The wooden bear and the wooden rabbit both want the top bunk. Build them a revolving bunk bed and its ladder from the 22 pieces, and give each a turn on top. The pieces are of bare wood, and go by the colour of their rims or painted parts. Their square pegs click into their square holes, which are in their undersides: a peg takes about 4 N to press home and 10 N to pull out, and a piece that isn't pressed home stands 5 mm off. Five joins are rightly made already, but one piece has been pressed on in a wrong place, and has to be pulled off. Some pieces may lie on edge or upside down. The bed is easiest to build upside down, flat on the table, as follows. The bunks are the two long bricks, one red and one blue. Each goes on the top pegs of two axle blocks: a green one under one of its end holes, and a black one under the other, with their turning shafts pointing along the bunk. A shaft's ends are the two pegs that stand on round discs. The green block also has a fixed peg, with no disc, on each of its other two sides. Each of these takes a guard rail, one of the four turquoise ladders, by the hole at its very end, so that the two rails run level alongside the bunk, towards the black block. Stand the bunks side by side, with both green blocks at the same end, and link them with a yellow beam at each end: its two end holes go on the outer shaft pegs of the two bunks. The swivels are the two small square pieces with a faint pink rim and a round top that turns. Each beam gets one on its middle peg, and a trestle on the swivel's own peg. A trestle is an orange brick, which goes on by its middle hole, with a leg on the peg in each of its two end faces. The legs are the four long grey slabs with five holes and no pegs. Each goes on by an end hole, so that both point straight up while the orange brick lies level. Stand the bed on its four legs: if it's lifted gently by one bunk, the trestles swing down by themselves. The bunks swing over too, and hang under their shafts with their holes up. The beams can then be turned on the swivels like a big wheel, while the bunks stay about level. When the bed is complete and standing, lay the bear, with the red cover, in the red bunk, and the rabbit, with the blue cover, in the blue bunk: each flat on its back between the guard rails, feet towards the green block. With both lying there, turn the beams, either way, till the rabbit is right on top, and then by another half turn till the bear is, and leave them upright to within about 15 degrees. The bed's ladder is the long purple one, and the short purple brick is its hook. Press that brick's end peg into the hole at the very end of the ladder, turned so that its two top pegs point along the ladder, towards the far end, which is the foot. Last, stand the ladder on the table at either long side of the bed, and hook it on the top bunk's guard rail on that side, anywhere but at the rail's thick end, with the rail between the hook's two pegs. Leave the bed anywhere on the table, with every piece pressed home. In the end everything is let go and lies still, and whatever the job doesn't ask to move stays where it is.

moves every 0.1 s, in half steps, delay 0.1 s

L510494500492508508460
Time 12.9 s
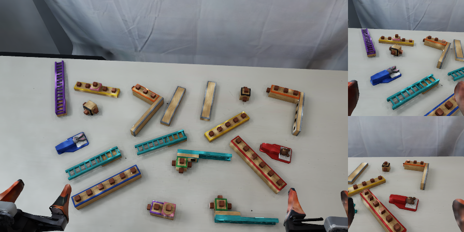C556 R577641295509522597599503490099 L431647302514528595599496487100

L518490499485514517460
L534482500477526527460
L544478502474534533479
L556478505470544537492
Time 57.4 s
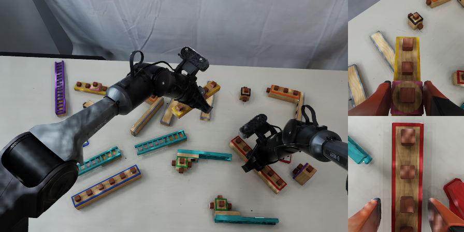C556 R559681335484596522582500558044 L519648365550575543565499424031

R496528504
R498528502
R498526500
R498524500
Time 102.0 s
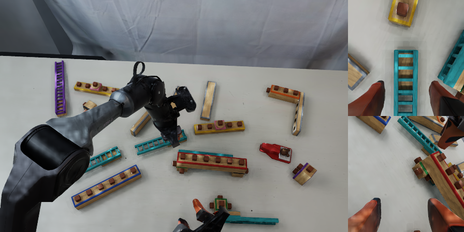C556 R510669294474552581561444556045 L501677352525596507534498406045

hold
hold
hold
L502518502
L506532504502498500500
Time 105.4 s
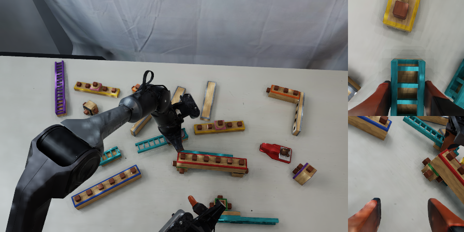C556 R506670297469559574573465559045 L504684352524597508534499406031

R442464537451518562500 L496452504
R450456540451518562500 L496456504
R464450544449520560500 L496462502
R474446547449524556500 L496466502
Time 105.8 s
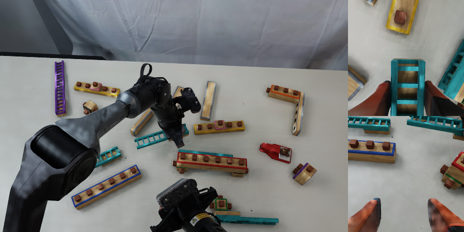C556 R499666304457565562585507552045 L504678352524597507533499406031

R492444548446528551500 L496476502
R504444550446530547500 L496484504
R520448549446534543500 L498488504
R530452545444540539500 L498490504
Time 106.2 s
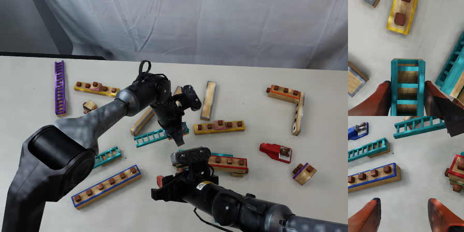C556 R499660313448569551586542529045 L504676352524597507533499406031

R542458540441544533500 L498490504
R552464536443546525500 L496490504
R558470531445546523500 L498492502
R557472527445548521500 L498492502
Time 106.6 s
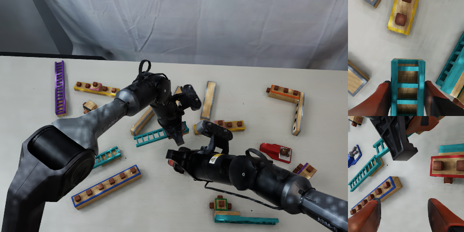C556 R507655321448575541579560489045 L504675352524597508533499406031

R553476522447550518500 L498496502
R551482518447552516500
R547490514447552516500
R543496514447552516500
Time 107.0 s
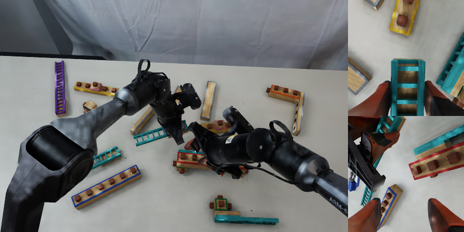C556 R516652325452581533563558449045 L504674353525597508533500406031

R535500512447552514500
R529500511447554514500
R522502507445554515500
R516504507445554517500
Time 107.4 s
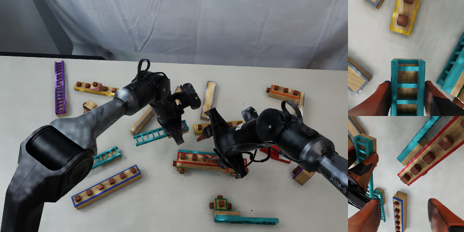C556 R523653327454586522534540415045 L504674353525597509534500406031

R510508508449552514500
R508512506451550514500
R504516506455546514500
R504520506459542512500
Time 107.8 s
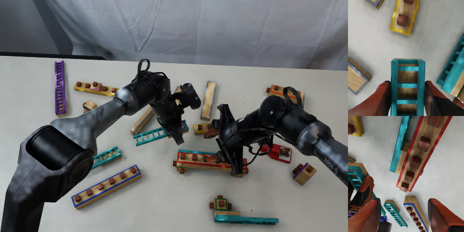C556 R525656329454588514508520402045 L504674353525597509534500406031

R500532504467532512500
R498542504474524509500
R496544500484514507500
R496544498492508504500
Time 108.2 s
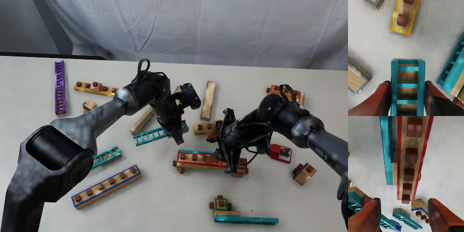C556 R526662329452587507491502400045 L504674353525597509534500406031

R492534500496506502500
R488526503
R488514503
R490506500
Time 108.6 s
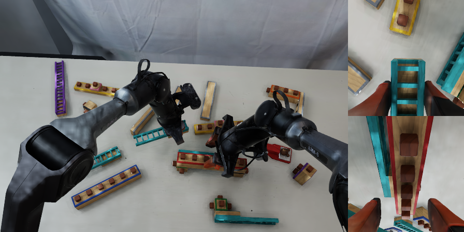C556 R525669330452588506487500401045 L504674353524597509534500406031

R494500498
R494500498
R494500498
R494500498
R496500498
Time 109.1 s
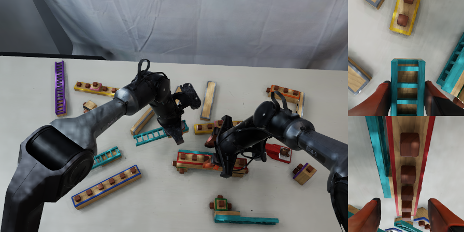C556 R525669330452587506487500401045 L504674353524597509534500406031

hold
hold
hold
R492514498500498502500
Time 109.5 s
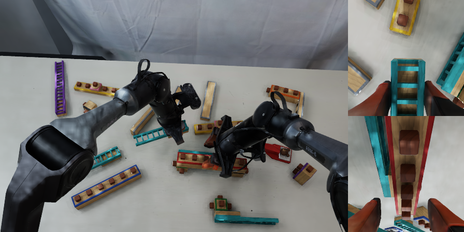C556 R525669330451587506487500401045 L504674353524597509534500406031

R486526499
R482532501
R486522503
R490518504
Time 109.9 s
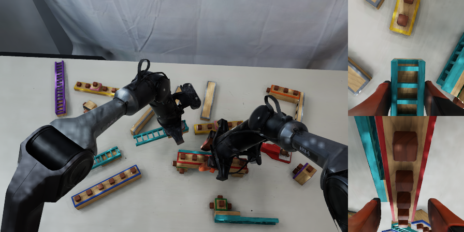C556 R522673329450587505488499401045 L504674353524597509534500406031

R490516504
R490516504
R492516502
R492514502
